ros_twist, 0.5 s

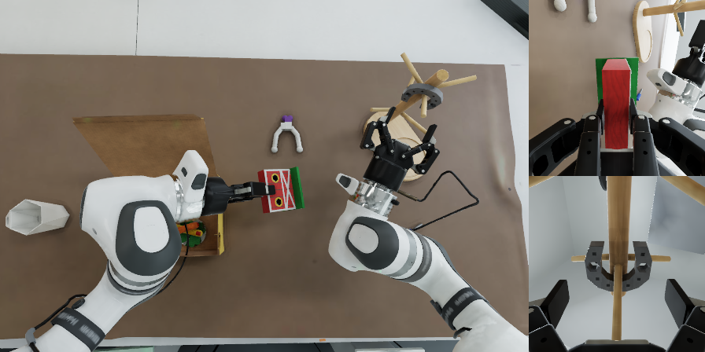R 676 -325 219, 89 -41 21, 43 90 -2, 88. L 521 -18 145, 13 -82 -55, 7 -55 83, 28. Camera 462 0 751, 15 -2 -99, 1 -100 2

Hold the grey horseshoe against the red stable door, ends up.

right_twist: {linear: {x: 0.000, y: 0.000, z: 0.000}, angular: {x: 0.00, y: 0.00, z: 0.00}}
right_gripper: {position: 0.088}
left_twist: {linear: {x: 0.008, y: 0.022, z: 0.030}, angular: {x: -0.58, y: -0.07, z: 0.04}}
left_gripper: {position: 0.000}
